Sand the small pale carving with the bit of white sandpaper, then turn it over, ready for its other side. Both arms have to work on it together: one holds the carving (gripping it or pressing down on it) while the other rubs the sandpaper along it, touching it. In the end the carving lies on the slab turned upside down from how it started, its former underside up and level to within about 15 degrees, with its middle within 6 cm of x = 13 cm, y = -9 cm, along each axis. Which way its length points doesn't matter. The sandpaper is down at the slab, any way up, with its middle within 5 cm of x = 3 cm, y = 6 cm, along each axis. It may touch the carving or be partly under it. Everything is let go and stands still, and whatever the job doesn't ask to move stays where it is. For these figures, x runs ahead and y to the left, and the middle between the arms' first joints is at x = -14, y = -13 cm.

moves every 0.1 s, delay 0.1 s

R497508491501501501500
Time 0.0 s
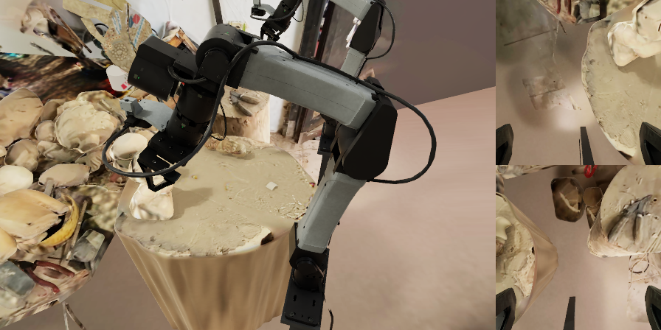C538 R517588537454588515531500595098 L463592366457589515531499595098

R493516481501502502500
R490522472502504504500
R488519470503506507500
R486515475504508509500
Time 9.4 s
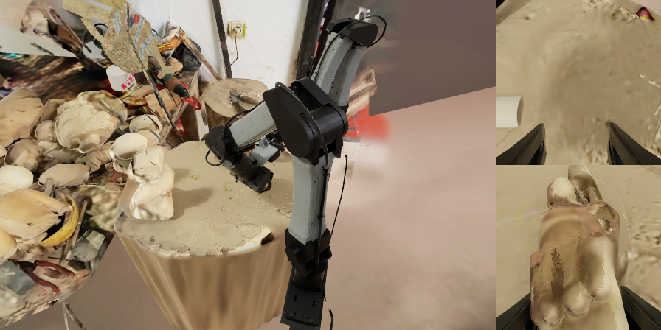C538 R506658475423563486480497598058 L511654431542579544572500431049

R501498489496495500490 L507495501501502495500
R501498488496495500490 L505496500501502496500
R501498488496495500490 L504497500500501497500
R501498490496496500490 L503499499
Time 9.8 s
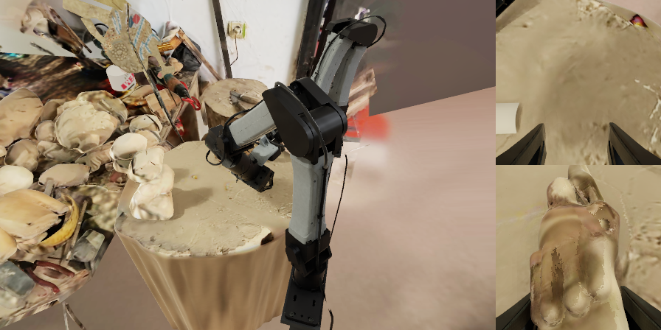C538 R506658475424563485479498598058 L512653431546577544571499429049

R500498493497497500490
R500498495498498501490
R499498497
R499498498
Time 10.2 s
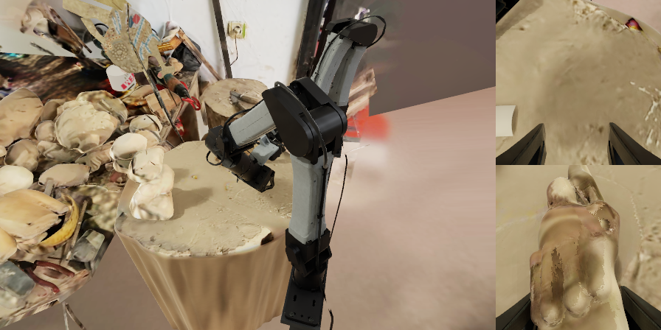C538 R506658473424563482476500597058 L513653431547577544570497429049

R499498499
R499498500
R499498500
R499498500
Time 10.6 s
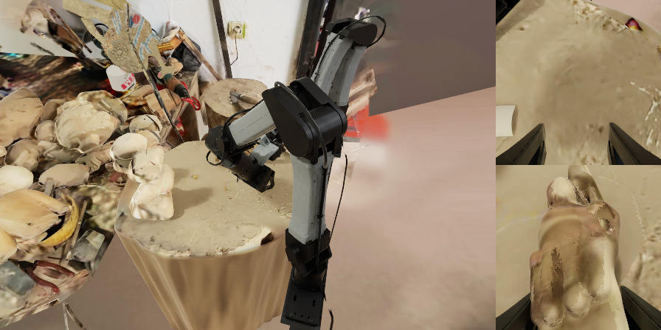C538 R506658473425563481476501597058 L513653431547577544570497429049

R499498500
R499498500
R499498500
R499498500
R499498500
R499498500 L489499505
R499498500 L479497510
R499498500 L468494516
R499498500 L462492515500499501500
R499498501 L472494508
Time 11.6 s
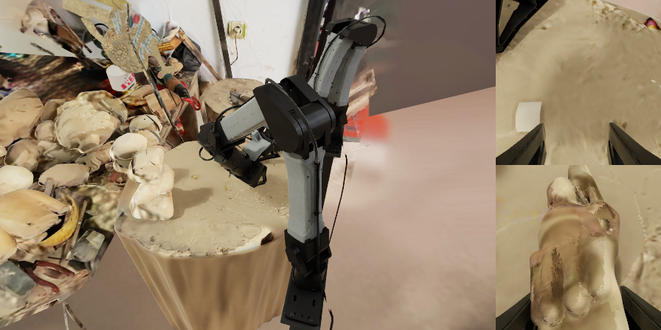C538 R506658472425563480475501597058 L506652436546577544571498430049

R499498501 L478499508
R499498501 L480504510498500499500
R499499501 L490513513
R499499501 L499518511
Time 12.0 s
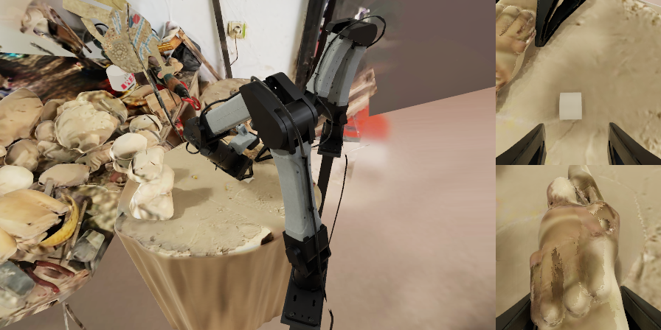C538 R506658472425563480475501597058 L497651441545577545572499430049

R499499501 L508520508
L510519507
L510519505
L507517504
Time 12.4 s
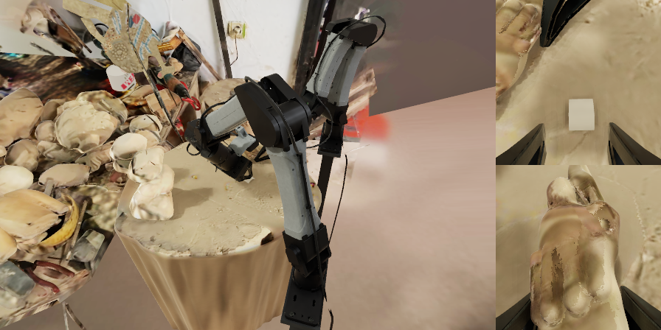C538 R506658473424563481476500597058 L498655445545577545571499430049

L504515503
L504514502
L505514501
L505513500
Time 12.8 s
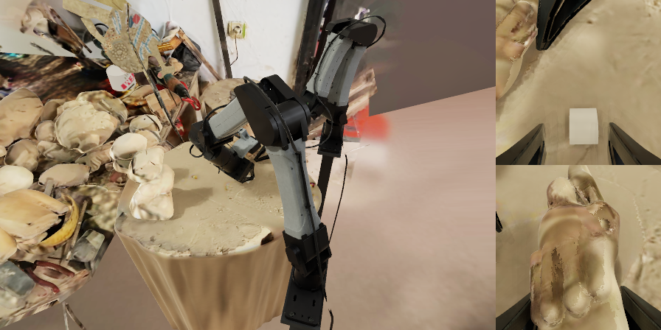C538 R506658473424562481476501597058 L499658447545577546572499430049

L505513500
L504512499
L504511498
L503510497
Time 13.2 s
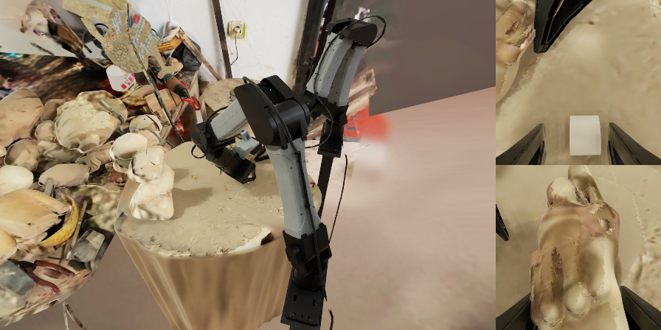C538 R506658473424562481476501597058 L500660448545576546572500430049

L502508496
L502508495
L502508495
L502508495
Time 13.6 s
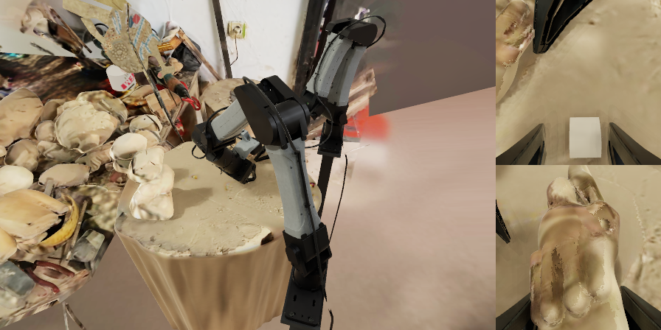C538 R506658473424562481476501597058 L501660448545576546572499430049

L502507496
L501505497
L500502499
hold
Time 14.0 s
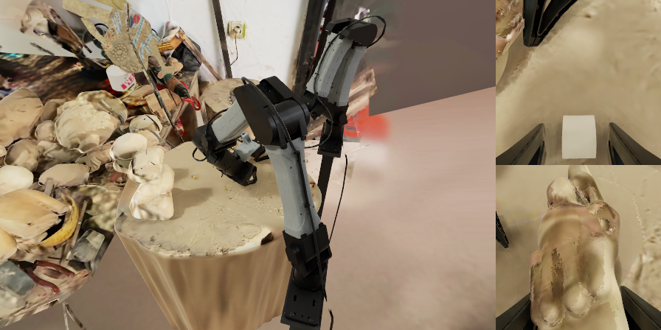C538 R506658473424562481476501597058 L501662447545577545572498431049

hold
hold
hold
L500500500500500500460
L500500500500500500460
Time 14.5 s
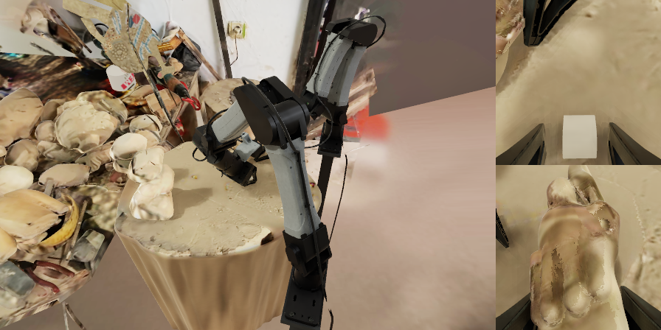C538 R506658473424562481476501597058 L501662447545577545572498431039

L500500500500500500471
L501500499500500499478
L501500499500500499478
L501500499500500499478
